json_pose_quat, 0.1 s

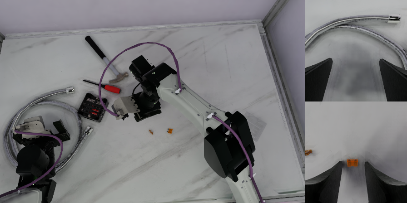R 380 -13 17, -17 39 -91, 91 41 0, 41. L 346 329 46, 94 23 -26, 22 -97 -8, 84. Camera 142 -10 763, 34 -4 -94, -8 -100 1
{"right": {"position": [0.380, -0.013, 0.017], "rotation": [0.182, -0.532, -0.818, -0.120], "gripper": 0.041}, "left": {"position": [0.346, 0.329, 0.046], "rotation": [0.098, -0.791, -0.066, -0.601], "gripper": 0.084}}

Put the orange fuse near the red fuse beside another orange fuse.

{"right": {"position": [0.376, -0.013, 0.010], "rotation": [0.186, -0.534, -0.817, -0.111], "gripper": 0.028}, "left": {"position": [0.347, 0.329, 0.046]}}
